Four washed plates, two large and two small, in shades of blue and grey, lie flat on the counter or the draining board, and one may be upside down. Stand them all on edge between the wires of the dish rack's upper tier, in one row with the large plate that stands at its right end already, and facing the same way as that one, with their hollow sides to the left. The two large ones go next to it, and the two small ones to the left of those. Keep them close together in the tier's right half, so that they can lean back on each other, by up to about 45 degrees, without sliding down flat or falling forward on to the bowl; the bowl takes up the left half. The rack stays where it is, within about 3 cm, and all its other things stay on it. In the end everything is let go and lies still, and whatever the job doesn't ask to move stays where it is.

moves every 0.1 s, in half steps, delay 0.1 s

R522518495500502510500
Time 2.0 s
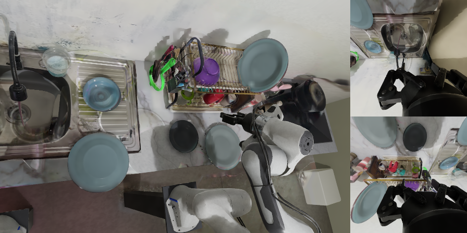C558 R655678324493587549401501484087e660636173 L436678291493587548401499486087e470637144

R546536490498504522500
R565552485496506530500
R554542489499502524500
R557540489501502524500
R560538489502502527500
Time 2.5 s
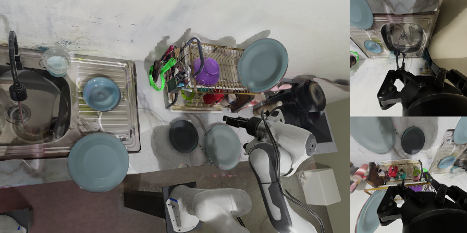C558 R662685322484587546401489488087e662637173 L436678291493587548401499486087e470637144

R572544486501504531500
R559534490503502525500
R560536491501502524500
R563540491500502526500
R574548490498504532500
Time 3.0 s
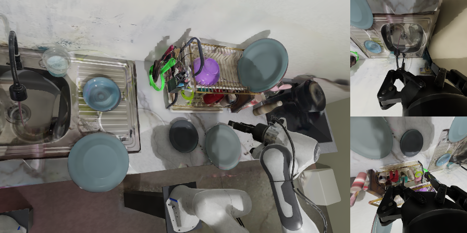C558 R673692319472584546404473491087e665638172 L436678291493587548401499486087e470637144

R561538494499502524500
R568536495499502524500
R573534494496502525500
R583540492495502529500
R566530494494500523500
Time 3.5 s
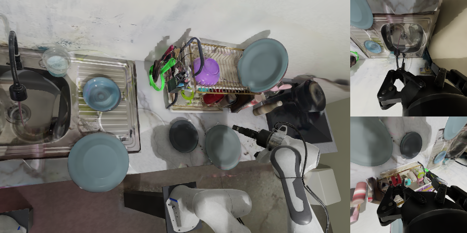C558 R684700317460579546410457495087e668636175 L436678291493587548401499486087e470637144

R566532494493500525500
R569534493493500528500
R579540491492500532500
R563532494493498525500
R562530493493498522486
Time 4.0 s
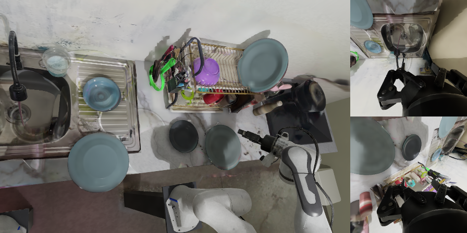C558 R696708314448572546419442500087e675632181 L436678291493587548401499486087e470637144

R559528493494498521486
R556524493494498521468
R553522494495498519477
R551520494496498518460
R548518494496498518468
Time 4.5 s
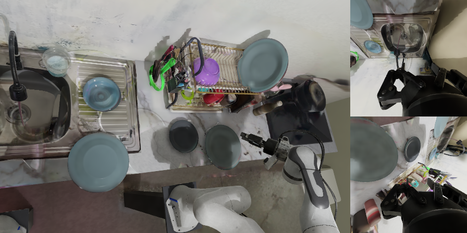C558 R705714313440567544427432504060e684631188 L436678291493587548401499486087e470637144

R560528489493500522477
R572536486492500527486
R584542484491502531495
R566528491494500523500
R569528490496498518500
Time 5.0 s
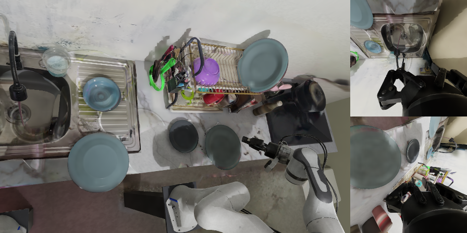C558 R715722310432559543438422509032e694632194 L436678291493587548401499486087e470637144

R570528489499498514500
R581536485499498514500
R564526487500498510500
R566532488501496508500
R568536485503494505500
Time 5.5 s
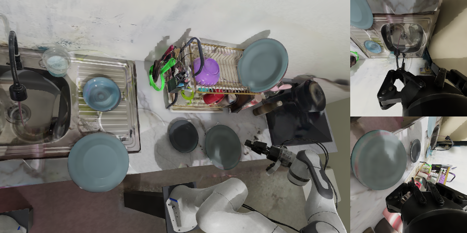C558 R727729308428555542445418513032e704637200 L436678291493587548401499486087e470637144

R579546481503494502500
R562536485505494504500
R564538487505496504500
R570542486505494504500
R580550482503494502500
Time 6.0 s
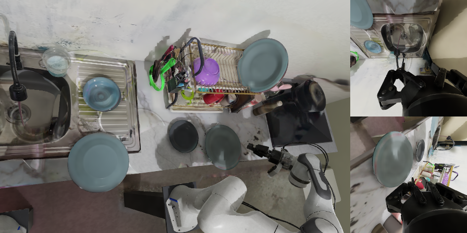C558 R738736305428555542445417514032e711644201 L436678291493587548401499486087e470637144

R564540487503494502500
R566544488505494504500
R570548486505494504500
R575552483504494501500
R564544487504496501500
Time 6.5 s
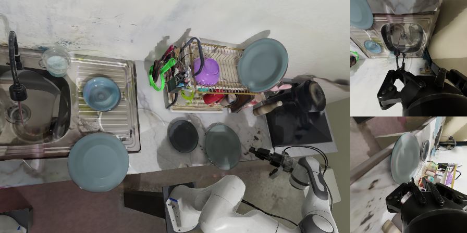C558 R749744302427555542446417513032e718652203 L436678291493587548401499486087e470637144

R556542488503496502500
R547538489503494502500
R544536489503494502500
R540532491502494501500
R535528492
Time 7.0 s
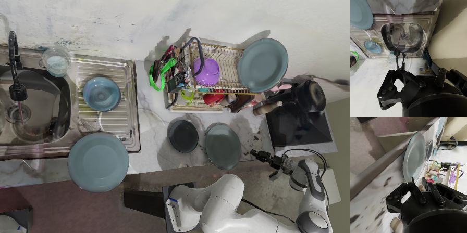C558 R757751301427554543446417513032e723660205 L436678291493587548401499486087e470637144

R529524492
R526520493503494500500
R525518491503494500500
R523518490
R523520490
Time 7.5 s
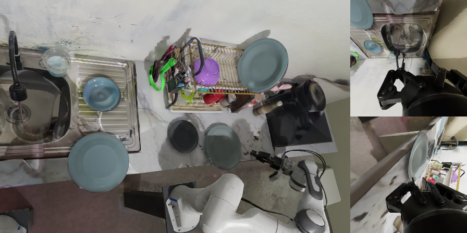C558 R761754300427553543446417513032e725664206 L436678291493587548401499486087e470637144

R517516491
R513512493
R511508493
R508508493
R508506493
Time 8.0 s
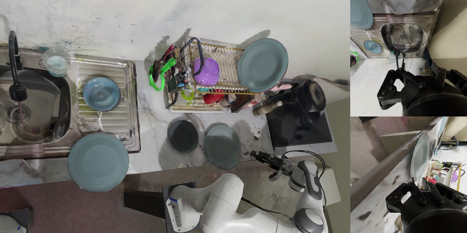C558 R763756300427553543447416512032e726666207 L436678291493587548401499486087e470637144

R507506495
R505504497
R503502500
hold
hold
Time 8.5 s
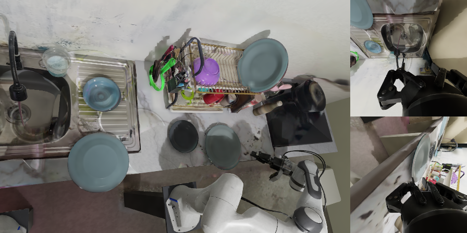C558 R764756299426553541446416511032e727668208 L436678291493587548401499486087e470637144

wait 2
R487520500
R478540503
R468556505
R463564512
R470552512
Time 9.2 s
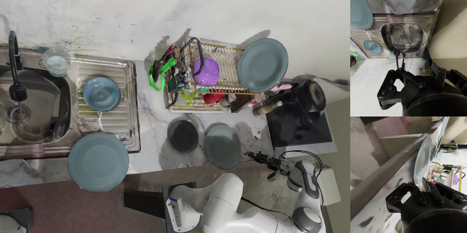C558 R761761299425553540447416511032e727669208 L436678291493587548401499486087e470637144

R470542512
R473532512
R478522508
R478518508
R479516507
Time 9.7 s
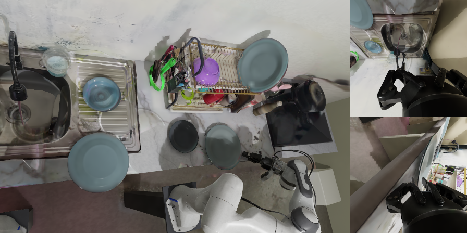C558 R757768300424552540447416510032e728672208 L436678291493587548401499486087e470637144

R479514507
R481516505
R485518503
R485522503501504496500
R482528504501504496500
R482528504501504496500
R482528504501504496500
R482528504501504496500
R482528504501504496500
R482528504501504496500
R482528504501504496500
R482528504501504496500
R482528504501504496500
R479516504501504496500
R476502504501504496500
R469502506501504496500
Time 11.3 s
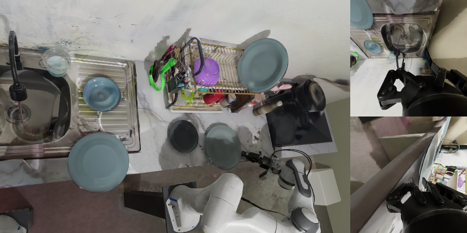C558 R756769301424552540447416510032e728672207 L436678291493587548401499486087e470637144

R462502506
R459504506500504497500
R458504505498506496500
R461504505498506496500
R462504503498506496500
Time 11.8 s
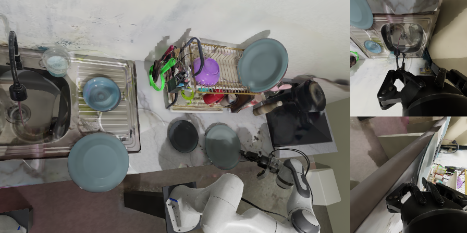C558 R751769302424551541447415509032e727672206 L436678291493587548401499486087e470637144

R466504501495504496500
R466504501495504496500
R466504501495504496500
R468504502495506496500
R473504499495506496500
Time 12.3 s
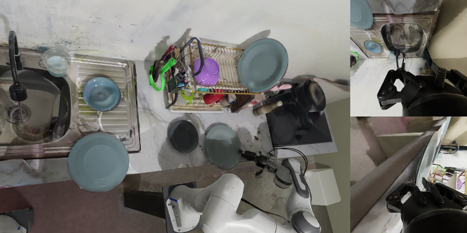C558 R748769303424551541447415508032e726671204 L436678291493587548401499486087e470637144

R478504498495506496500
R481504498495506496500
R484504498495506496500
R484504498495506496500
R486504499495506496500
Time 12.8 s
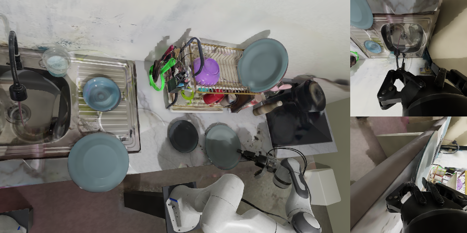C558 R747769303424551541447415508032e726671204 L436678291493587548401499486087e470637144

R486504499495506496500
R486504499495506496500
R486504499495506496467
R486504499495506496467
R484504498494506498471
R484496498494504501480
R487492497494502501489
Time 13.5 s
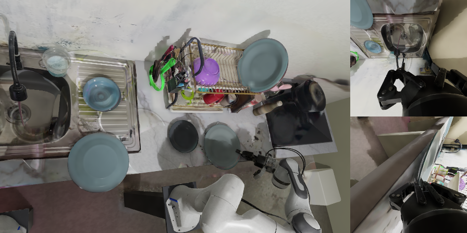C558 R746771303426552542446416509011e725670203 L436678291493587548401499486087e470637144

R493492499498500499490
R497494500500500497490
hold
hold
hold
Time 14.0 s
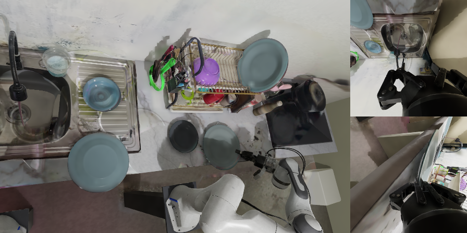C558 R744769303426554541446417511010e724668202 L436678291493587548401499486087e470637144

hold
R502478501
R502452501
R504406501501500493490
R506368499497500485491
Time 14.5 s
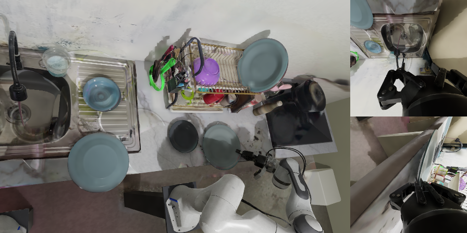C558 R744768303426554541446417511009e724668202 L436678291493587548401499486087e470637144

R507350495492500471492
R506346489487500459495
R503362487483500451500
R496376486482502448500
R491392485481502447500
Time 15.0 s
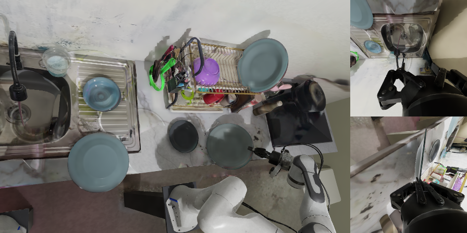C558 R747743304440569541429431512004e712648197 L436678291493587548401499486087e470637144

R493402487481502447496
R493394489485502455496
R495384493488504463496
R491362505493504477496
R486344517497506488496
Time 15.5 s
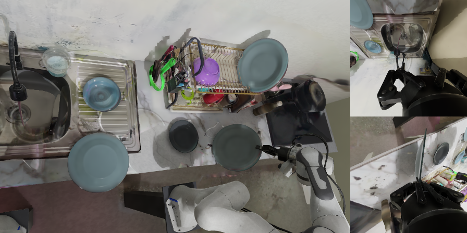C558 R744725303462587533412456516004e692629198 L436678291493587548401499486087e470637144

R492374517501506496496
R497406513504504501496
R507434508505504504496
R509446505506504505496
R511448506506504505496
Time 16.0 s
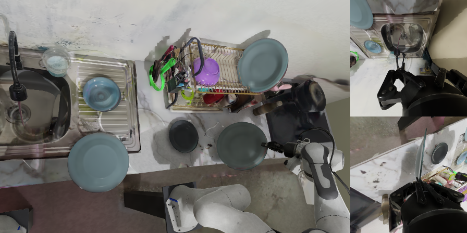C558 R741714304468590530409462517004e684624198 L436678291493587548401499486087e470637144

R512446507506504505496
R509450507506504505496
R507460508506504505496
R501476506505502504496
R498492503
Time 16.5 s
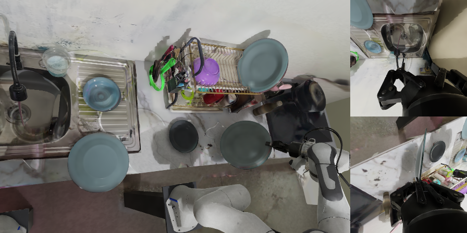C558 R743708305467589532410460519004e684624197 L436678291493587548401499486087e470637144

R494502501
R496506502
R496506502
R498508503
R498508503
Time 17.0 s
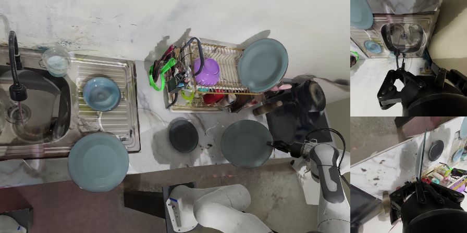C558 R743707305466588533411459518004e685625196 L436678291493587548401499486087e470637144

R499508502
R499506502
R502504501
R503504502
R504502501
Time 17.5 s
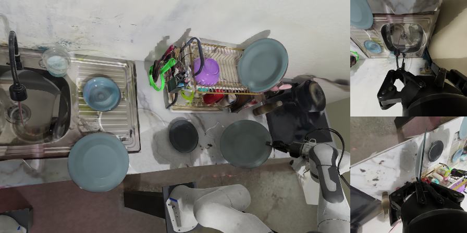C558 R742707305466588533411458518004e685625196 L436678291493587548401499486087e470637144

R506502502
R492458514
R479414524
R466374537
R456348539
R452340538499502502496
R452344538
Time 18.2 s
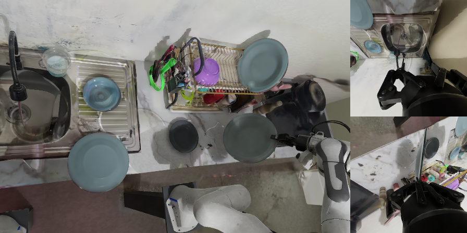C558 R737692312467588533410460518004e683624197 L436678291493587548401499486087e470637144

R453348544
R453354550
R454358558497498495496
R457362568494494488496
R457368581493488477496
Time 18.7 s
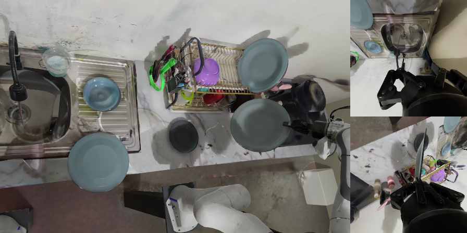C558 R728666321468588535410460518004e681621201 L436678291493587548401499486087e470637144

R458372589492486471496
R462378600493484467496
R467384604493484464496
R472394613493484461496
R477402619494484459496
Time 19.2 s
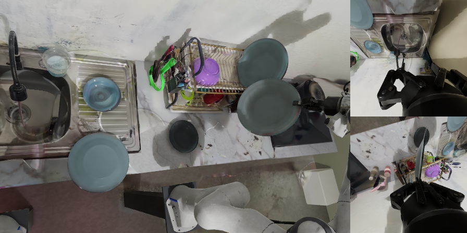C558 R718644338479592533404475509004e678616214 L436678291493587548401499486087e470637144

R485422616495484461496
R494438607494484462496
R500452600494486465496
R510466571494488475496
R511474573496488476496
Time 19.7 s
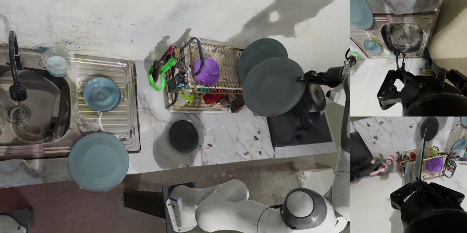C558 R711632358494594532400493502004e671611233 L436678291493587548401499486087e470637144

R509480579497486475496
R508482590498486473496
R509484576497488475496
R510494584499488472496
R515504591501488470496
